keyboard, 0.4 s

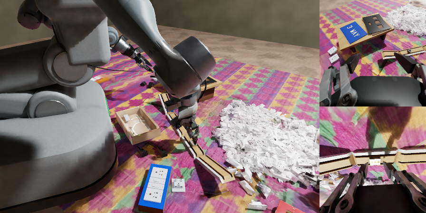R 151 623 748, 20 98 6, -32 0 95, 45. L -43 453 1182, 75 65 10, 12 2 -99, 93. Camera 663, 0 51 86, 100 0 0

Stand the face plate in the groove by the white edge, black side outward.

R> a2 r26 s11 L> d45 f6 w6 k1 q3 j4 x11
